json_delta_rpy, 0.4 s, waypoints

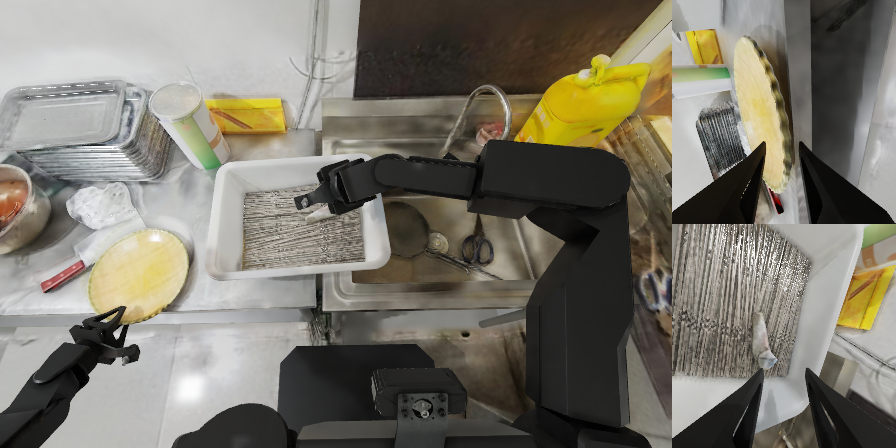R 486 101 175, 41 34 -85, 79 34 51, 47. L 231 598 23, 81 -12 -58, -57 9 -82, 38. Camera 128 90 750, 43 -1 -90, -1 -100 1

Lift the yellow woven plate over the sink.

{"right": {"position": {"x": -3.0, "y": -0.7, "z": 4.8}, "rotation": {"roll": 0.3, "pitch": 0.2, "yaw": 0.3}, "grip": 0.48}, "left": {"position": {"x": 1.5, "y": 2.1, "z": 3.6}, "rotation": {"roll": -0.2, "pitch": -0.2, "yaw": 0.7}, "grip": 0.00}}
